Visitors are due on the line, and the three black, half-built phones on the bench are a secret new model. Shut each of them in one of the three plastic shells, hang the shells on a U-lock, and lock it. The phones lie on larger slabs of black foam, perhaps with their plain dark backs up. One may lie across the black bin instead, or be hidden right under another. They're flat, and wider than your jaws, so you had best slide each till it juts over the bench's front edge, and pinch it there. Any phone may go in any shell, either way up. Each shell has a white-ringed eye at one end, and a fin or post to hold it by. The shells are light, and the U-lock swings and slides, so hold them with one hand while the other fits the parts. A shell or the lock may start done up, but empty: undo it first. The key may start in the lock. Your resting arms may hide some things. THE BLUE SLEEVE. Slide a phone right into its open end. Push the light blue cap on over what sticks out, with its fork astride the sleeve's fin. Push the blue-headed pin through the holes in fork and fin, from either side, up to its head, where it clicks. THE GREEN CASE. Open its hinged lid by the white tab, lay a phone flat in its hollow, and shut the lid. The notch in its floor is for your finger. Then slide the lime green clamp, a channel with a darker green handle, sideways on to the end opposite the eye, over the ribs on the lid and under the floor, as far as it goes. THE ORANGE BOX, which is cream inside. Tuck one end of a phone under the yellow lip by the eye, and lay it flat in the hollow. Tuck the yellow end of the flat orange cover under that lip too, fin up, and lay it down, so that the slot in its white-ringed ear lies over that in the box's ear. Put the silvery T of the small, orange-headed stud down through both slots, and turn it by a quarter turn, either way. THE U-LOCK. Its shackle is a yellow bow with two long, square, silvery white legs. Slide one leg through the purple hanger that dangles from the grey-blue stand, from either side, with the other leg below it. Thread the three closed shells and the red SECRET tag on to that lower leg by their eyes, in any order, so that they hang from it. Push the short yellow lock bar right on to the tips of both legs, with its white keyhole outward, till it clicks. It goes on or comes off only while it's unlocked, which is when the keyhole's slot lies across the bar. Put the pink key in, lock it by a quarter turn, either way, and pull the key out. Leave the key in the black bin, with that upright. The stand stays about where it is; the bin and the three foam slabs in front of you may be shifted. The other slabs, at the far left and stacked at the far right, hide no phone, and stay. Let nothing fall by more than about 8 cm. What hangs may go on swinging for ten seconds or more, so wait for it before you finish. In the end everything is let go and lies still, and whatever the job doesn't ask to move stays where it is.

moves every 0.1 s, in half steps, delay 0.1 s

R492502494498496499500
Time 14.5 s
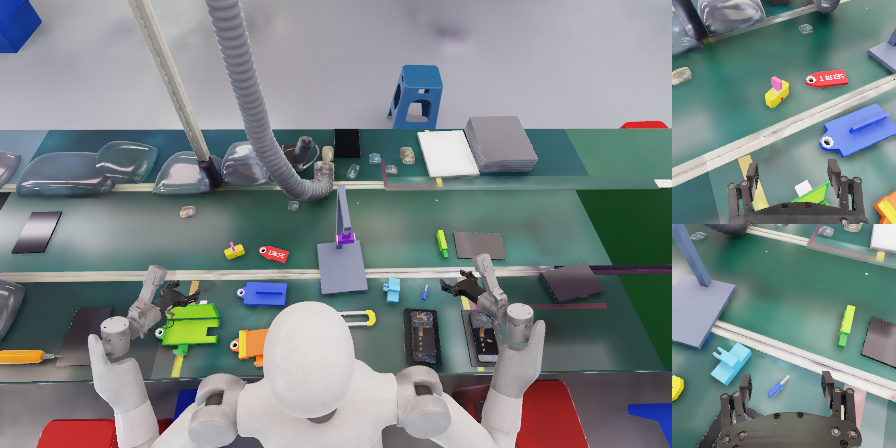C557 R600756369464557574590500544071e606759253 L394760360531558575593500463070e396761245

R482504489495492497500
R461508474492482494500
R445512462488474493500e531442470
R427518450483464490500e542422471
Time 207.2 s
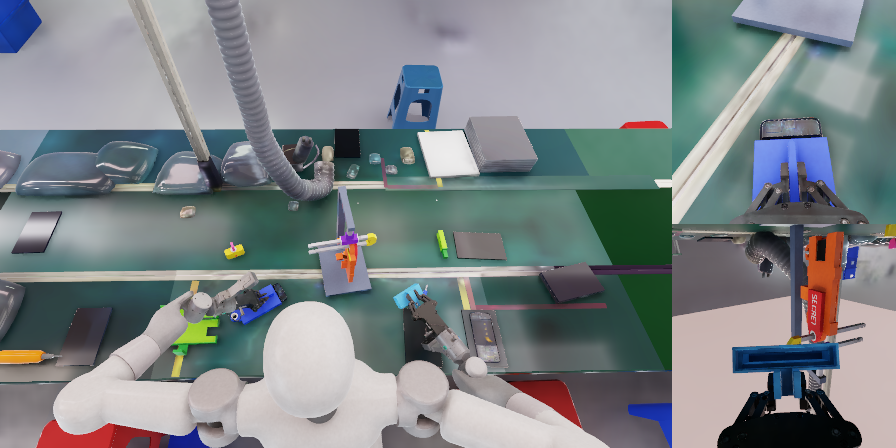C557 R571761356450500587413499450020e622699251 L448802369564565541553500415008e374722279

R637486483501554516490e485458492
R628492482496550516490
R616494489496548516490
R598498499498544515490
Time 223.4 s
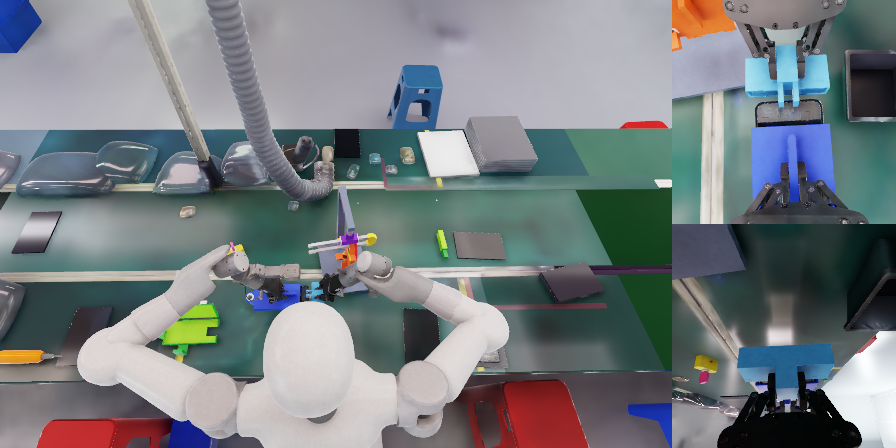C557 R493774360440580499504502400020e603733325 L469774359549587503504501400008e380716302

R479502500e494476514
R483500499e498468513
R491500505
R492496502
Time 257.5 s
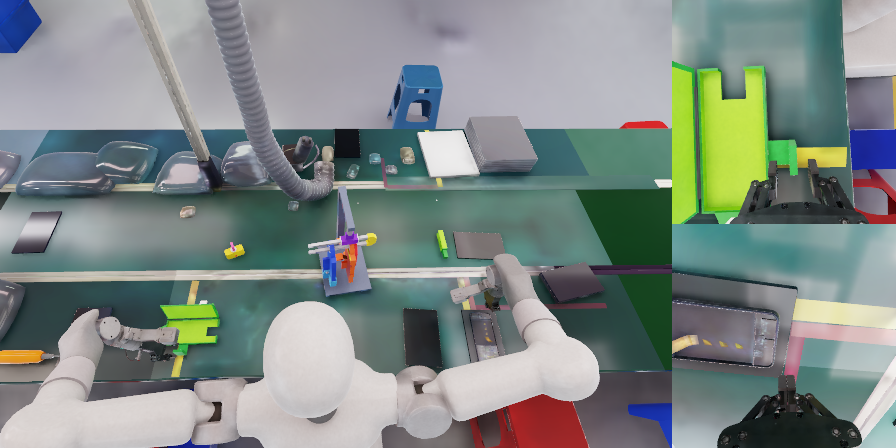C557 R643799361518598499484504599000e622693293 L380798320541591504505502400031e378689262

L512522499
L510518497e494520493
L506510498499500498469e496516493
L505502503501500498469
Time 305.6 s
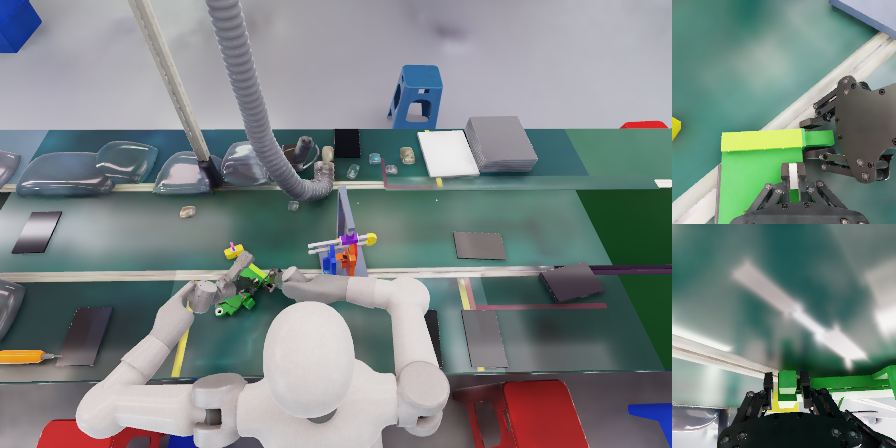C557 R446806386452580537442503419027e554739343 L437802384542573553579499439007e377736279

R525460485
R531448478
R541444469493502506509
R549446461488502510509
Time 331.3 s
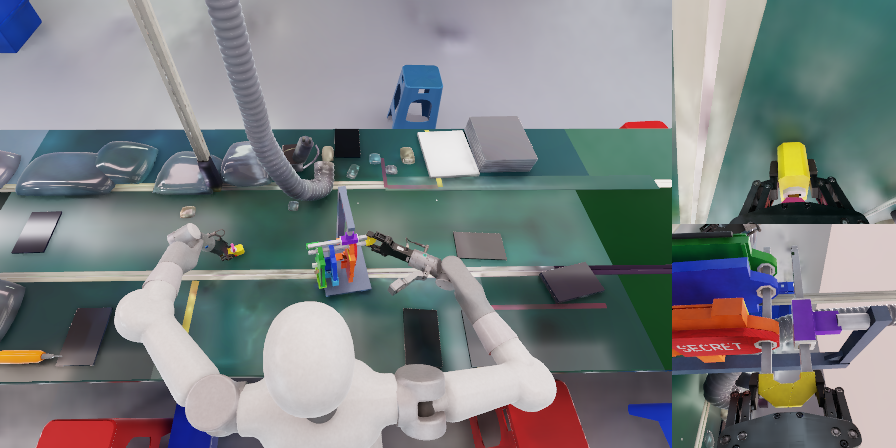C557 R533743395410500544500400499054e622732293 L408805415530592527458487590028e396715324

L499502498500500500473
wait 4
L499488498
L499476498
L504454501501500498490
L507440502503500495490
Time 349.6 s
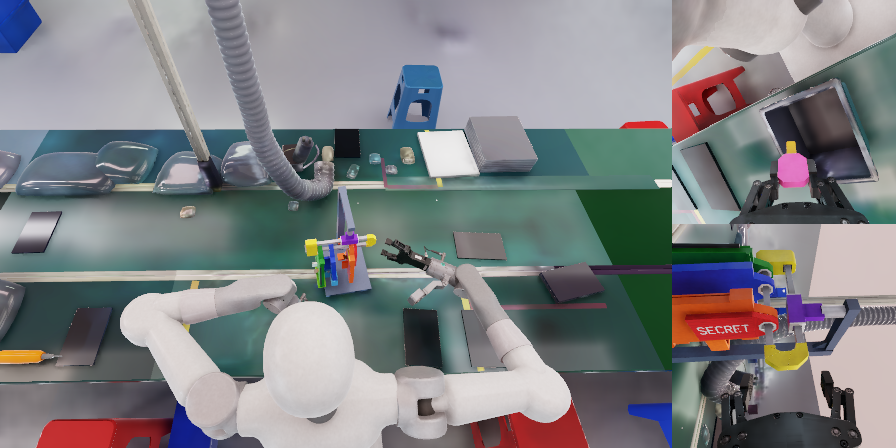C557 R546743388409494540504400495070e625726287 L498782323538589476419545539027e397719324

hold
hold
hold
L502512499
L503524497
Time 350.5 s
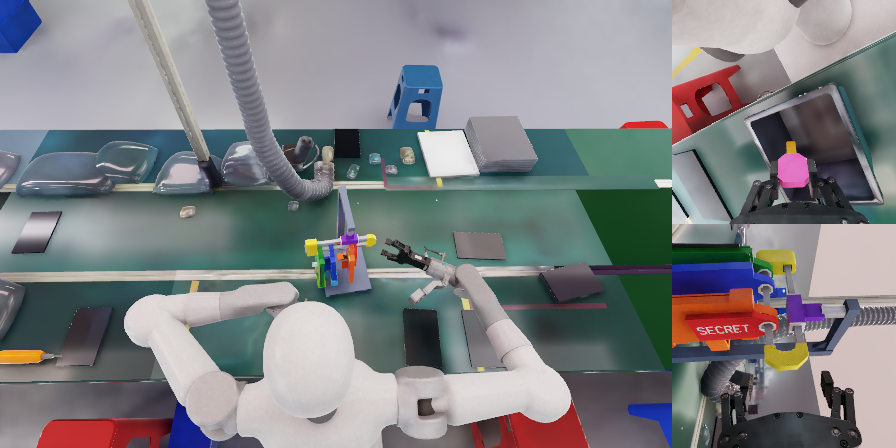C557 R546743388409494540504400495070e625726287 L499792322538590478419544539027e398724324

L504546486498502501490
L503530489
L502514493
L501506496
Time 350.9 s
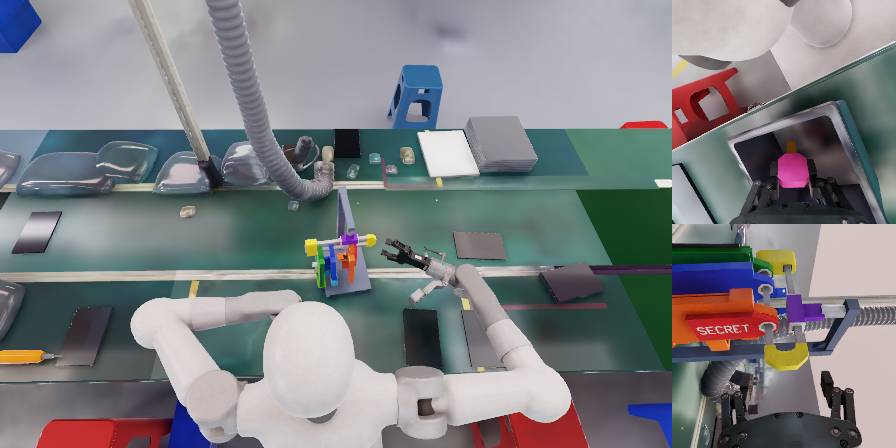C557 R546743388409494540504400495070e625726287 L500800320537590477419544540027e399729324

hold
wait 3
L499500498498500501514
L499500498500500500513
L498500501500500500511
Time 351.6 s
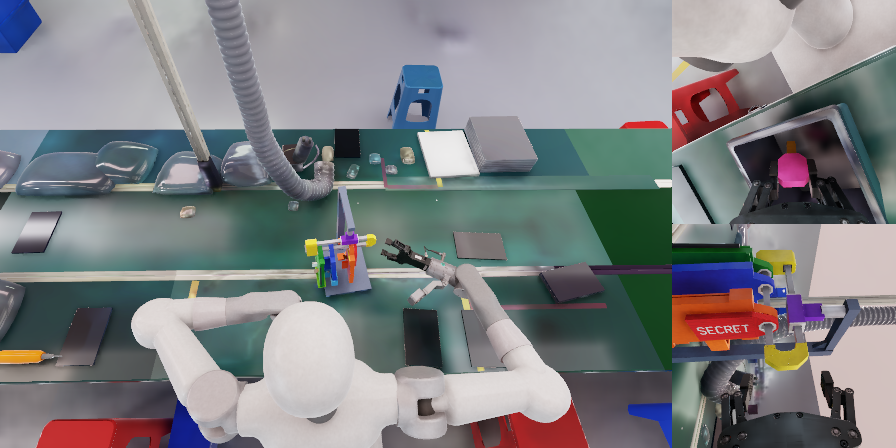C557 R546743388409494540504400494070e625726287 L500801320537590477419544540032e399729324

hold
hold
hold
hold
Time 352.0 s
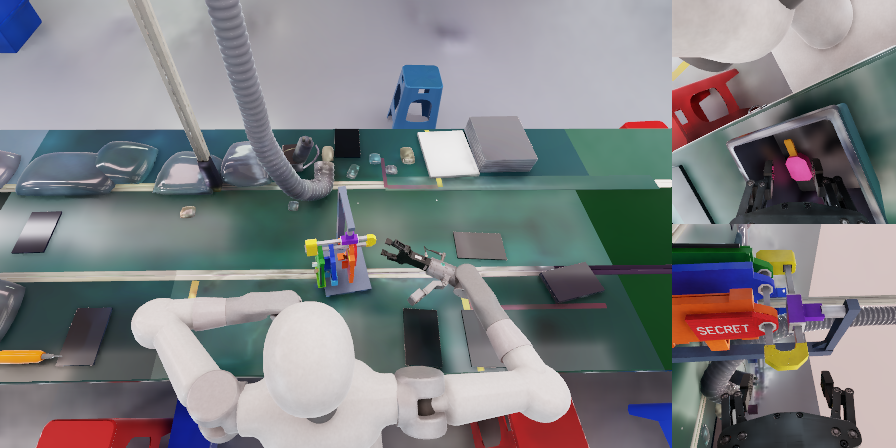C557 R546743388409494540504400494070e625726287 L500801320537590477419544539039e399729324

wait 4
L500488500
L499478502
L496456509
L495442510
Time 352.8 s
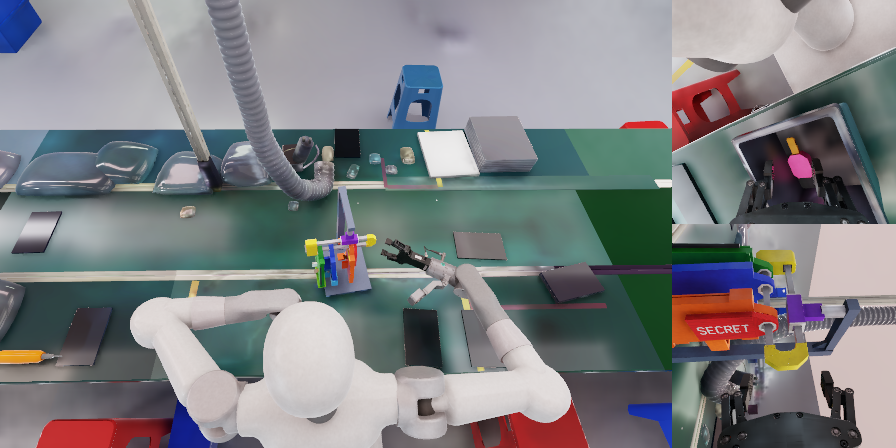C557 R546743388409494540504400494070e625726287 L499798320537589475419544539039e399727324

L496434514
L496434514
L496438514
L495442512
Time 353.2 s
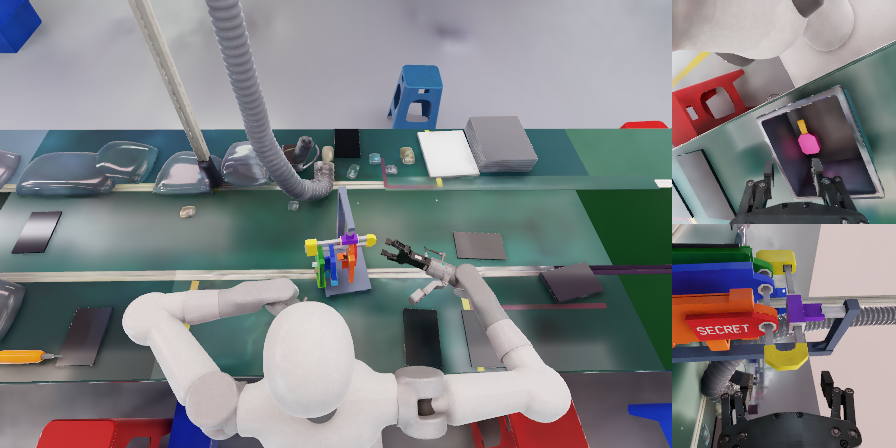C557 R546743388409494540504400494070e625726287 L498785321537589475419545538039e397720324

L496458509
L498472509
L499486504
L501496504e500484500
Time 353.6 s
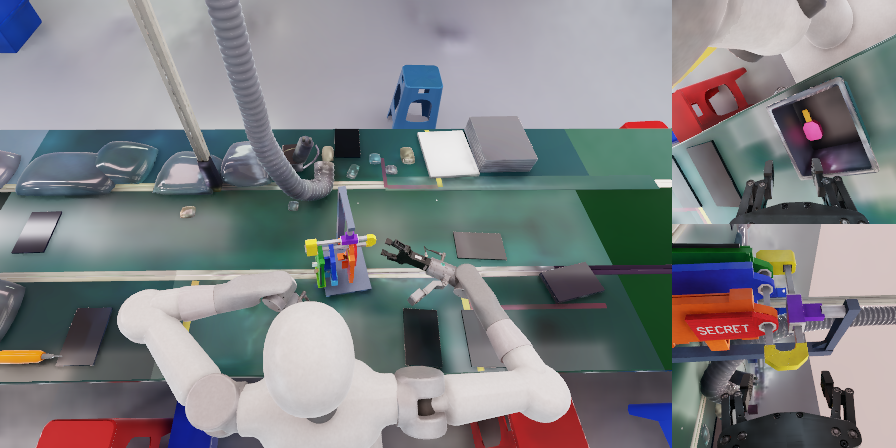C557 R546743388409494540504400494070e625726287 L498778322537589476419544539039e397715324

Le500486500
hold
hold
hold
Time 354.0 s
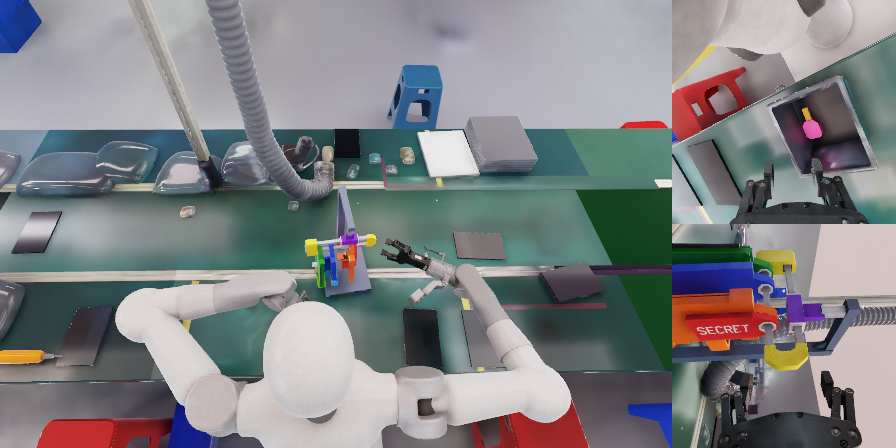C557 R546743388409494540504400494070e625726287 L498777323537590476419544539039e397713324

hold
hold
hold
hold
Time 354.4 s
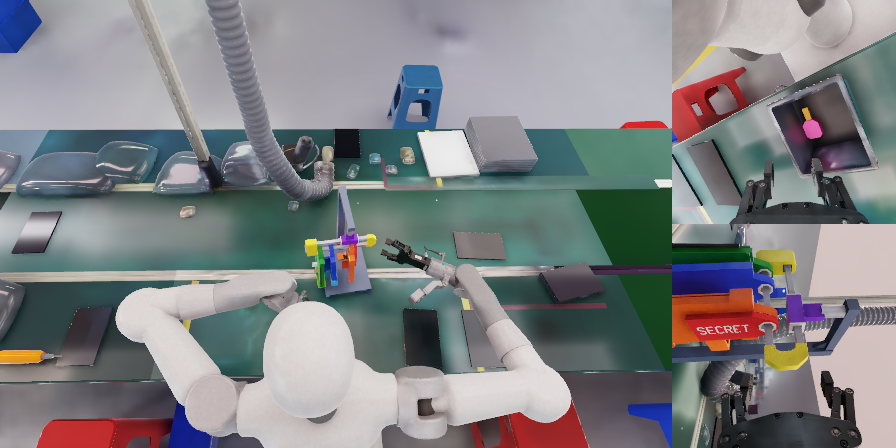C557 R546743388409494540504400494070e625726287 L498777323537590476419544539039e397713324

hold
hold
hold
hold
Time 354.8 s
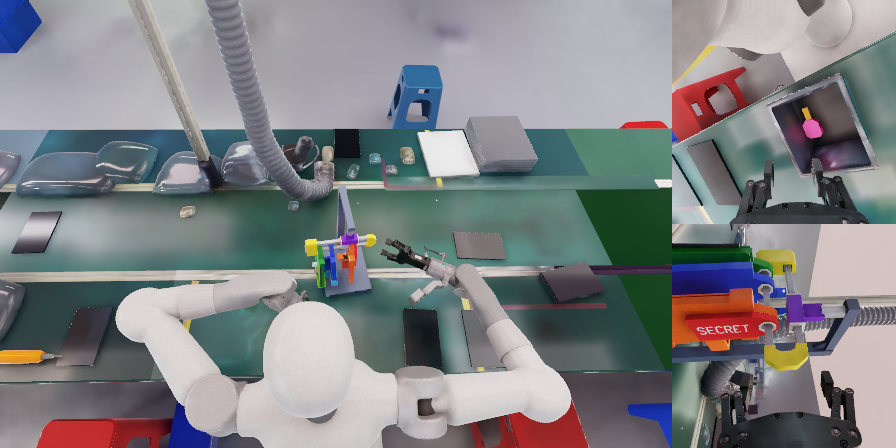C557 R546743388409494540504400494070e625726287 L498777323537590476419544539039e397713324

hold
hold
hold
hold
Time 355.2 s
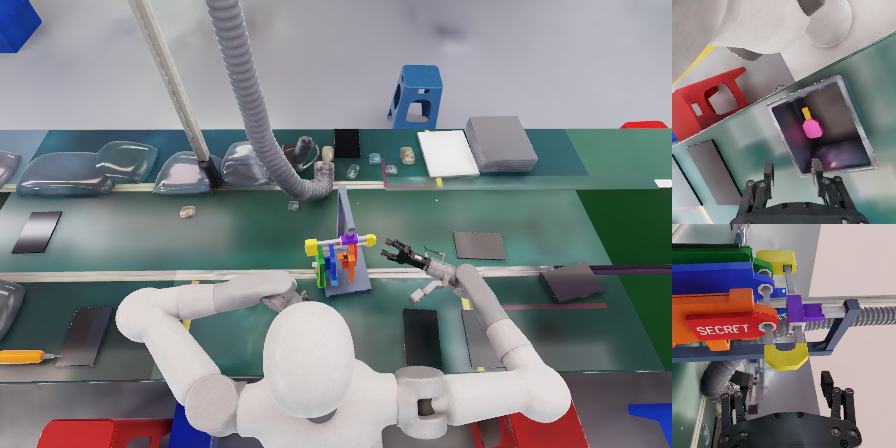C557 R546743388409494540504400494070e625726287 L498777323537590476419544539039e397713324

done
